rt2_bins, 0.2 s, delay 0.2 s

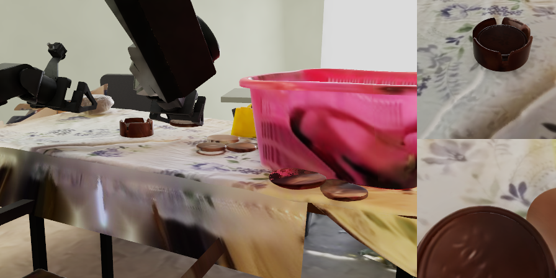R 616 47 57, 77 14 -63, 17 -99 0, 81. L 438 227 107, 92 1 -40, 1 -100 -1, 99. Camera -320 -555 250, 85 49 -21, 50 -87 0

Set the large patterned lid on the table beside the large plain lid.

0 128 128 124 128 128 128 153 128 128 128 128 128 128 2
